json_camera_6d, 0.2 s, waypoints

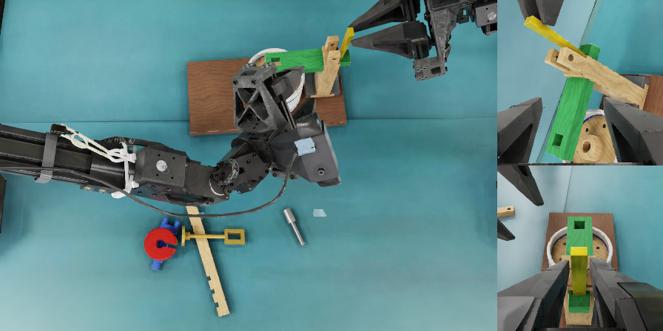R 146 -174 726, -93 18 31, -9 -96 27, 11. L 73 -103 726, 57 -61 56, 35 79 50, 44. Camera 837, 0 -27 -96
{"right": {"position": [0.146, -0.174, 0.726], "rotation": [-0.348, -0.220, -0.911, -0.092, -0.959, 0.266], "gripper": 0.011}, "left": {"position": [0.073, -0.103, 0.726], "rotation": [0.744, 0.087, -0.662, 0.354, 0.790, 0.501], "gripper": 0.044}}

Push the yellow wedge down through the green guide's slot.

{"right": {"position": [0.147, -0.173, 0.729], "rotation": [-0.351, -0.225, -0.909, -0.091, -0.958, 0.272], "gripper": 0.000}, "left": {"position": [0.073, -0.103, 0.726], "rotation": [0.744, 0.087, -0.662, 0.353, 0.790, 0.501], "gripper": 0.045}}
